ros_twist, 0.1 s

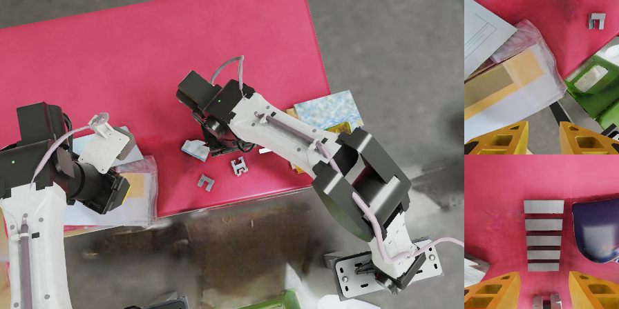R 317 -12 25, 0 -1 -100, 2 -100 1, 36. L 261 213 155, 0 -25 -97, -64 -74 20, 22. Camera 111 36 959, 19 -5 -98, -23 -97 0

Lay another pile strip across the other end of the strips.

right_twist: {linear: {x: 0.000, y: 0.001, z: -0.015}, angular: {x: 0.00, y: 0.00, z: 0.00}}
right_gripper: {position: 0.036}
left_twist: {linear: {x: 0.000, y: 0.000, z: 0.000}, angular: {x: 0.00, y: 0.00, z: 0.00}}
left_gripper: {position: 0.022}
